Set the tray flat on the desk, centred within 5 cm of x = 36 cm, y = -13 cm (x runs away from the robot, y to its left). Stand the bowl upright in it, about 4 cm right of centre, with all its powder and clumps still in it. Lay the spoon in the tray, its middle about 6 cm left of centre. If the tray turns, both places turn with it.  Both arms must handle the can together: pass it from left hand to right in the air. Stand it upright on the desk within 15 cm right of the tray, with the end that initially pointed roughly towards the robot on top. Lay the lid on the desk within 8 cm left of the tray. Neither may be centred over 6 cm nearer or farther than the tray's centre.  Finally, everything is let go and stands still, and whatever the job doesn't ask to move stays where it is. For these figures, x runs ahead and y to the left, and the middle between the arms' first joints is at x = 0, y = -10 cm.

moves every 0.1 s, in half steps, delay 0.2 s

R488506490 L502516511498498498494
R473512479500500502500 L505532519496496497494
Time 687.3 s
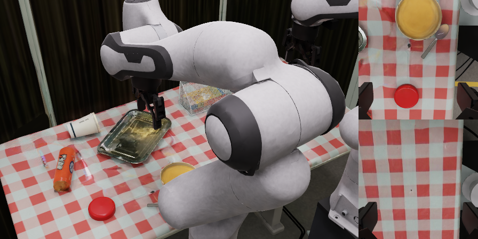C539 R590692546499600498546499411085e646608441 L480693485500600498549498413085e535607382

R437530452497500506500 L512576547489490494479
R405546426497502508500 L518618570484484489485
R383562404494502509500 L526658592478480484469
R374572395495502507500 L531680603473478481483
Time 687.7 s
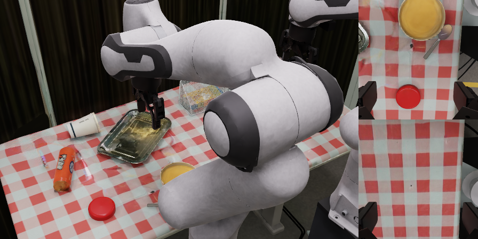C539 R584694542496600497547499412085e647608442 L480697488500600497552498415064e532605389

R375574391494502509500 L531684601471476479467
R374576395492502509500 L529678601471474479482
R378574399492504509500 L525658577475478481484
R380574406491504506500 L523638555480480484500
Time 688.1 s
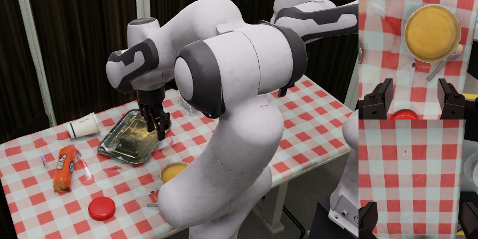C539 R566701528492600496548501412085e648608443 L484718499507599488559487420039e523600408

R394568420491504505500 L519602532486484487500
R408564433491504503500 L517570517490488490500
R433552452492504501500 L514538511495492493500
R449540467492504501500 L512516510497494495500
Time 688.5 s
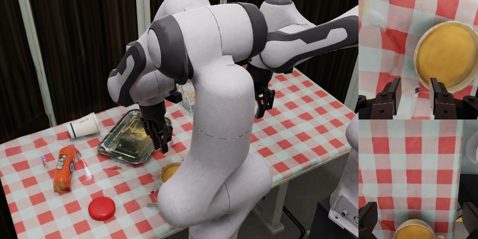C539 R550709514487599495548502412085e646606447 L486738505515597480563475427030e512602431

R467526480492504499500 L510508510498494498500
R477514490494504499500 L510506510498494498500
R483510493494504499500 L511508508498494498500
R485510493496504499500 L511508508
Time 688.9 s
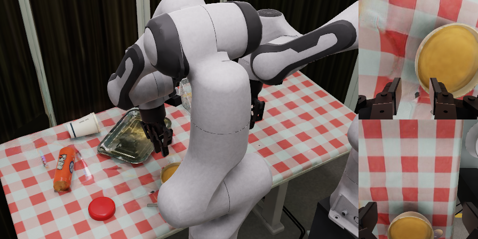C539 R544714509486599493548501412085e642604452 L487740506516596479564474428030e510603434

R487510494496504499500 L511508508
R489512494496504499500 L511508506
R489512494496504499500 L511508506
R489512494494504499500 L511508506
R489512494494504499500 L511508506
R489512494494504499500 L511508506
R489512494496504499500 L511508506
R489512494496504499500 L507508505
R489510494 L503508505
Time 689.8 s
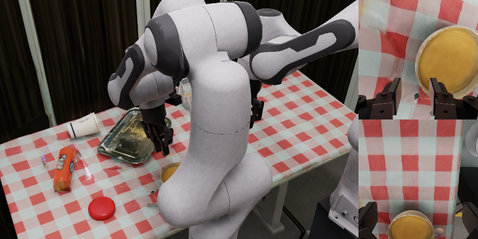C539 R543714509486599493548500412085e642603452 L487740506516596479565473429030e510603434

R489510494 L499506504
R489508494 L500504502
R489508494
R491508494
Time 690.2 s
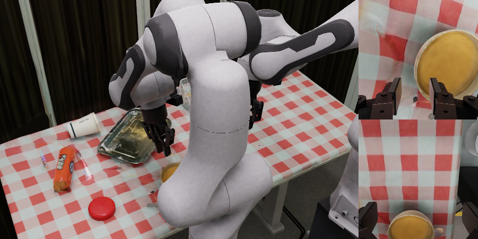C539 R543714509486599492548500412085e641603452 L488741507517596479565473429030e510603435

R491508494
R491508494
R491508494
R491508494
R490508496
R492506499
R494502499
hold
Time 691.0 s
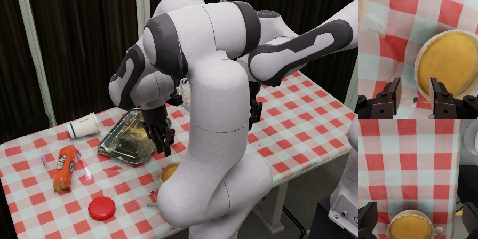C539 R542715509486599492547499412085e640603453 L488741507517596478565472429030e510603435

hold
hold
hold
L501518496
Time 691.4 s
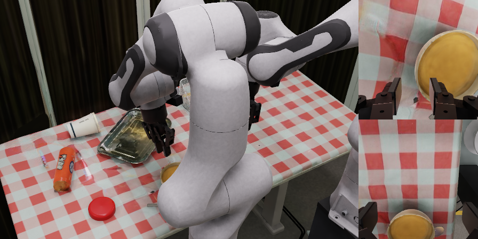C539 R542715509486599491547499412085e640603454 L488741507517596478565472429030e510603436

L505534493
L509564485
L514586480
L514582476
L514568478
L511538484
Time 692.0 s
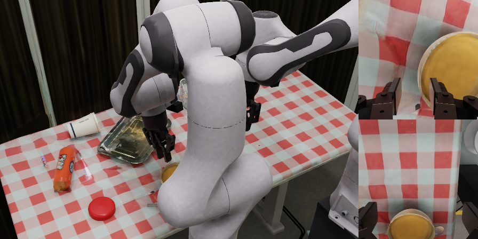C539 R542715509486599491547499412085e640603454 L489749506518596478566472430030e508605440

L506516491
L503502492
L503496494
L503496494504502501470
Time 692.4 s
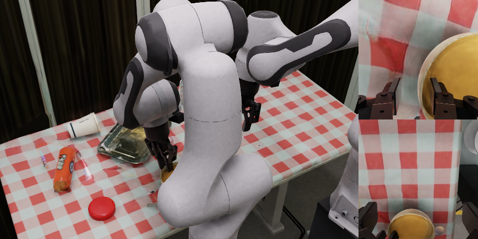C539 R542715509486599491547499412085e640603454 L490756504518596477566471431030e505607445

L503494494504502501470
L503494494504504501471
L503494494504504501487
L501496494504504501495
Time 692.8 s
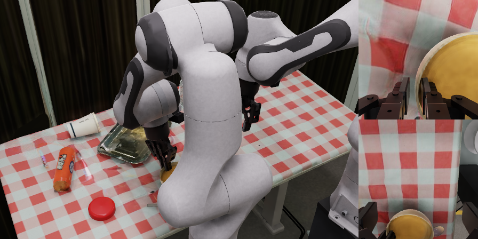C539 R542715509486599491547499412085e640603454 L490756504518596477566471431009e505607445

L501498494504504501495
L501486494504496501495
L501472494504488501495
L499446496504472503495
L494420497504458503495
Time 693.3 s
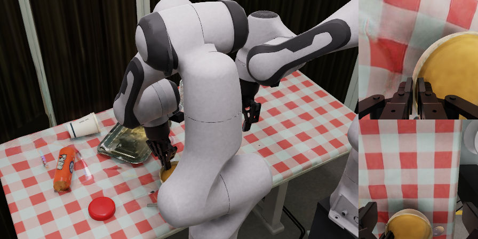C539 R542715509486599491547499412085e640603454 L491755505519596477566471431005e506607444

L485406505504450503495
L478404512504446503495
R489508492500504498500 L463420528502444502495
R476516484500506498500 L454440543502442500495
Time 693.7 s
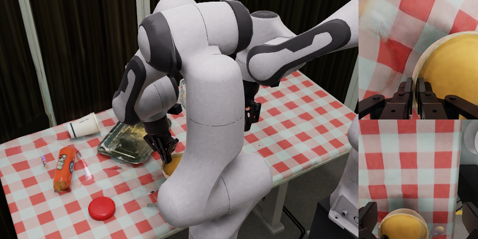C539 R542715509486599491547499412085e640603454 L490749507522596482579471446005e507605441

R442536461501516496500 L443462559500440500495
R412556446501522494500 L437476570500440500495
R384576431499528492500 L434488578498440498495
R367590424498530489500 L433496584498440498495
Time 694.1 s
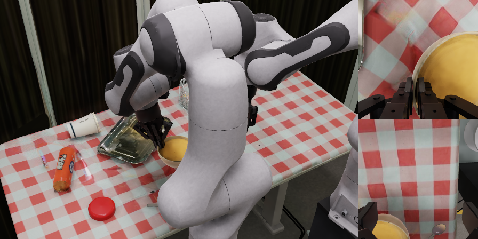C539 R538716505486599493542500409085e637602454 L484741515525596491592474472005e508604437

R361596427498532489500 L430502587498438498495
R356598432496532489500 L427502591498438498495
R353596436495532491500 L425500592500438500495
R353596436494534491500 L423496594500440500495
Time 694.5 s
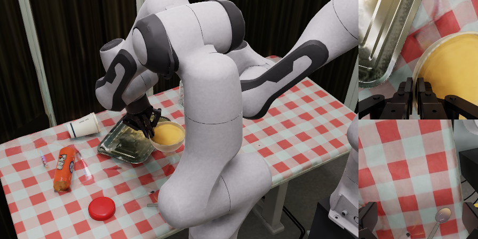C539 R519728490491600499524501403085e619602466 L474740528528596500596472506005e503608444

R355598434494536491500 L425496592502440500495
R358602432494538491500 L425494590502440500495
R386610445495532491500 L433500580502442502495
R413614464498526489500 L441506569502444502495
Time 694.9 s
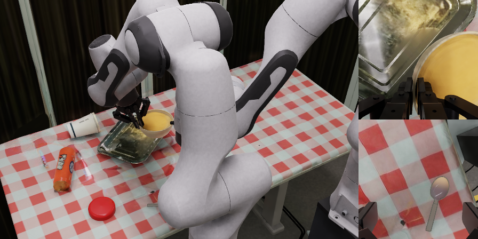C539 R502738480494600500507500400085e600606481 L466741540527596507590472533005e499612451

R447602489502516490500 L454522555502450502495
R470584507503512492500 L464534542502454502495
R485560518505506495500e453534490 L475532526502464502495
R490542521507502497500e469520480 L481526517502474502495
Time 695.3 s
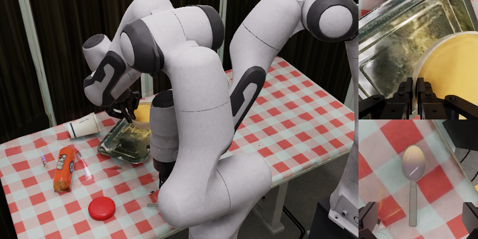C539 R490755471498600496491496401085e581617489 L458744550524596514576472559005e496617457

R491530517506498501500 L486508510502484502495
R490524508 L486492508503492505495
R491526506 L484482507503496505495
R492532509e479514480 L486480508503498505495
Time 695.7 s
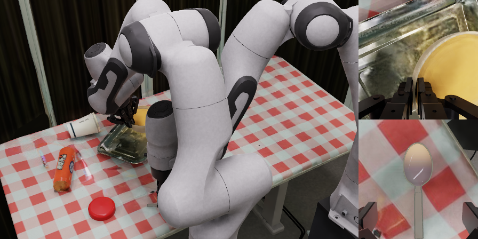C539 R490760473500600499489499401085e576621488 L457750551523596516569472567005e495619460

R492534509e478516478 L487480506
R493534507 L487480506
R493526505500494500500 L487482506
R493518507500494502500 L487482504
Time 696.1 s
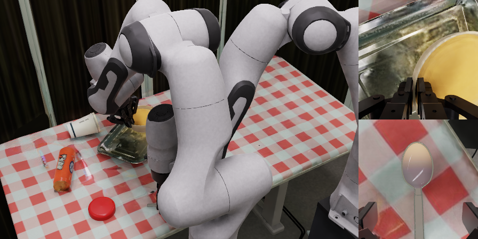C539 R490762473500600499487499401085e575622487 L457750551523596516569472567005e495619461

R490512512500494502500 L489482504
R489508514500494502500 L489482504
R490508512500494502500 L489482504
R490508510500492502500 L489482504
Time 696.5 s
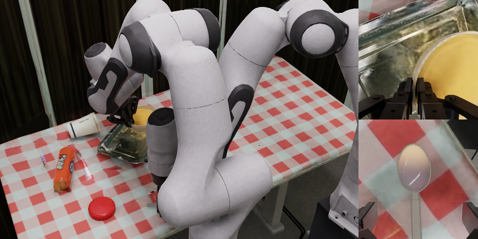C539 R490764472500600499487499401085e574622485 L457750551523596516569472567005e495619461

R492508511500492502500 L487482504
R492508509500492502500 L489482504
R492508509500492502500 L494486501
R492508509500492502500 L498488500
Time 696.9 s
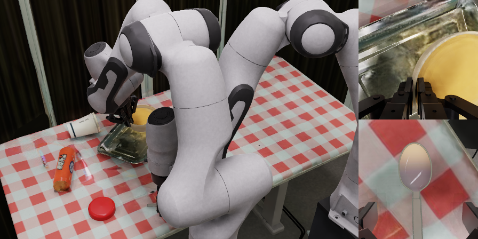C539 R490764472500600499487499401085e574622485 L456749552522596517569473567005e495619461

R492508509500492502500 L498488498
R492508509500492502500 L498490498
R492508509 L498490498
R495508507 L498490498
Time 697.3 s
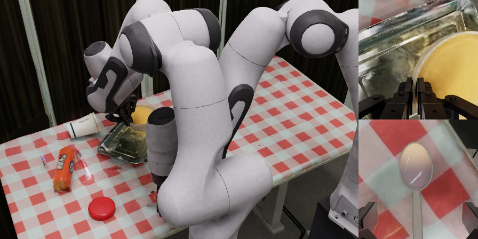C539 R490764473500600499488499401085e574623485 L456749552522596517569473567005e495619461

R495506503 L498490498
R496502499 L498490498
L498490498
L500490498
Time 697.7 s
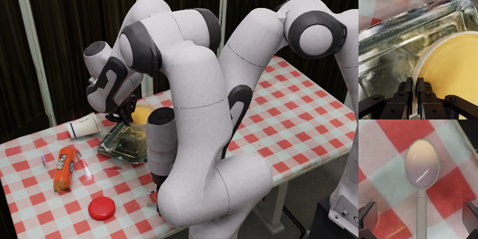C539 R489765474499600499490498400085e573623486 L456749552521596517569473567005e495619461

L502490498
L503494496
L503496494
L503500494
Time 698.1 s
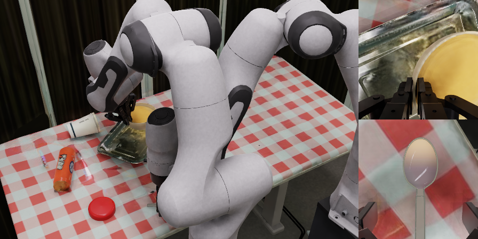C539 R489765473499600498490498400085e573623486 L455748552521596518569473567005e495619460

L503502492
L503502492
L503502492
L503502492
L503502492
L503502492
R500500500500500500460 L505512493
R500500500500500500460 L503520492500498500495
R500500500500500500460 L503524494
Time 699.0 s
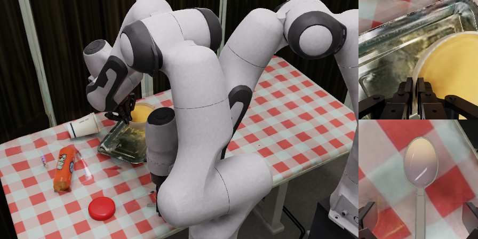C539 R489765474499600499491498400084e573623485 L455748552521596518569473567005e495619460

R500500500500500500460 L500528498
R500500500500500500460e500496480 L500528502
R500500500500500500460e498496475 L499530506
R501502492500500500474 L499530508
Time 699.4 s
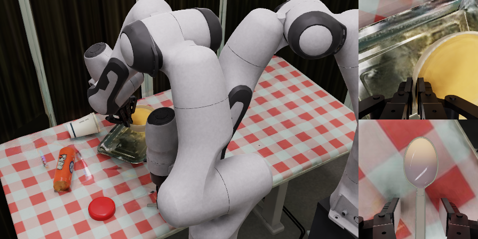C539 R489765474499600499490499400033e573623485 L456749550521596517568473568005e495619460

R500504478500498500489 L498530510
R500504478498498500491 L498526510
R500504478498498500491 L498522510
R500484478498494502491 L498518512502504500525
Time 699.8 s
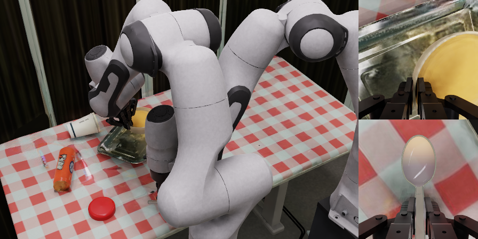C539 R489765477500600500490500401009e573623483 L456751550521596517567473569005e495619461

R501466480498490500491 L498514512502504500525
R516422503498476500491 L498512512502504500525
R534382526500462500491 L498512512502504500513
R577374570500454498491 L498512512
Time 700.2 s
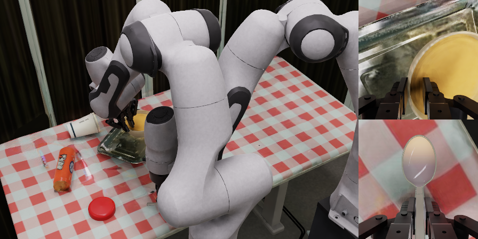C539 R488764474499600499494499400009e574622482 L456752550520596517567473569023e495620461

R617382606502452498491 L498512510
R652408628504452499491 L495494507500498502500
R671430634505452497491 L489476502495494503500
R676442630505452497491 L479438478486478510510
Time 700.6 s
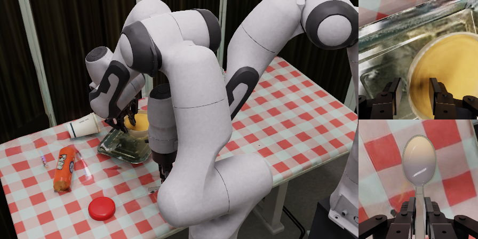C539 R492750483498600496517497402009e583615484 L456752550520596517567473569030e495620461

R671446623504452499491 L470402452477464516510
R666448620506454499491 L467414397468456521525
R664452620506454501491 L474438349464452522515
R662456620506454501491 L484506339468458519515
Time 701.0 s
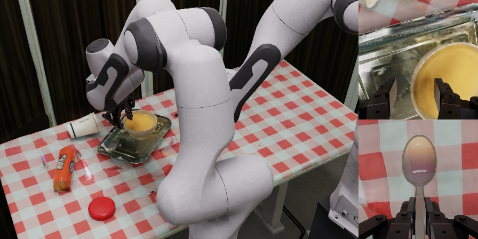C539 R514743507500600496545496411009e601606484 L451743548512598513557482580041e499616457

R662460620506452499491 L494562351473468514500
R658464615504454499491 L500596398482482509500
R654466608504456499491 L498608443486492508500
R637470589502462498491 L496594475491498506500
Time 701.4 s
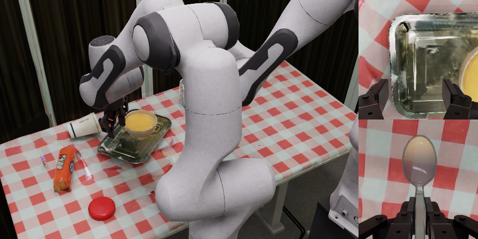C539 R531739525499600497564498423009e611602482 L449743530505600503541495591055e503611451

R619472572502468498491 L493580495493500505500
R590476542501476496491 L495568505495500503500
R570480520501484496491 L497560508
R549484498501490496491 L494554509
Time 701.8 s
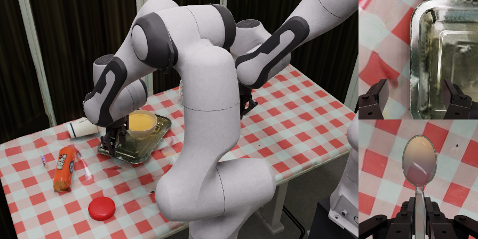C539 R548736542499600498578500437009e618601481 L449754523502600500540499592055e502613455

R537486488501496496491 L492550509
R533488484 L492538511
R531488483 L490530510
R531488483 L490522510
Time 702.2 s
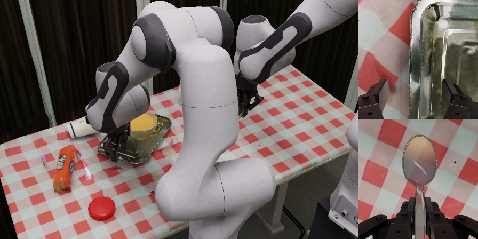C539 R551735545499600498581500442009e619601481 L450760523502600499539500592055e501616458

R531488483 L490518510
R531488483 L490518510
R531488483 L490518510
R529488487 L492518511
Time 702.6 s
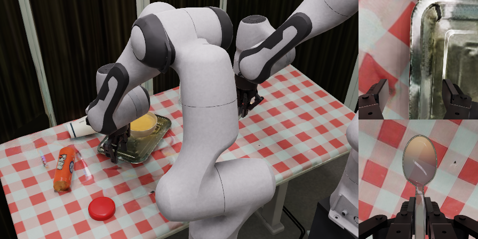C539 R552735545499600498581499442009e619601481 L450761523501600499539500592055e501616459

R522488492 L492518511
R513490498 L492518509
R504494501 L492518509
L492520509
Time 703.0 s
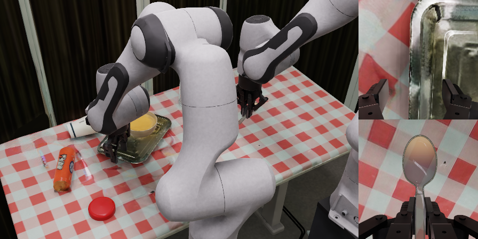C539 R556734543500600498581499441009e622600479 L449761523501600499539500592055e501616459

R495504503 L492518509
R495506505 L492520509
R495506505 L492520509
R495506505 L492520509
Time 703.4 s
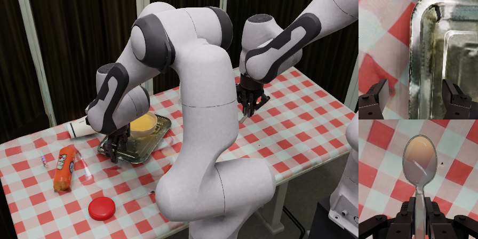C539 R556733543500600498581499442009e623600477 L449761523501600499539500592055e501616459

R495506505 L492520509
R495506505 L492518509
R495506503 L492518509
R493506503 L493514507
R493506503 L495508505
R493506503 L495506505
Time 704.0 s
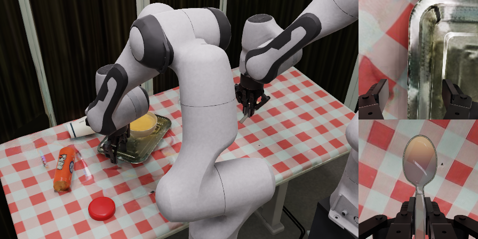C539 R556733543500600498581499442009e623600477 L449762524502600499539501592055e500617460

R495506505 L497504504
R495506505 L497504504
R495506505 L497504504
R495506505 L497504504
R493506503 L495504503
R493506503 L495504503
R493506505 L498504502
R493504505
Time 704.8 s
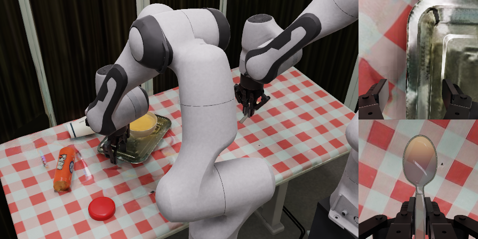C539 R556733543500600498581499442009e623600477 L449763524502600499539500592055e500618461

R493504505
R493504505
R493504505
R493504505500492500491 L498500500500502500477
R493504505500486500491 L498500500500502500477
R495504503500464500491 L498498500500502500470
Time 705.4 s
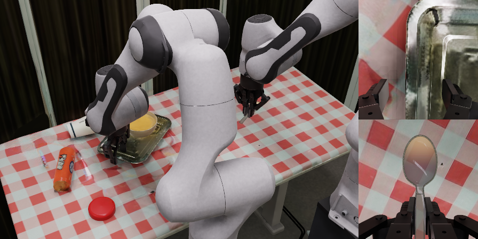C539 R556733543500600498582499442009e623600477 L449763524502600499539501592055e500618461

R496502501500446500491 L498498500500502500485
R496502501500434502491 L500498500500500500483
R494500499500430502491 L500498500500500500490
R494500501500436502491 L500498500500500500476
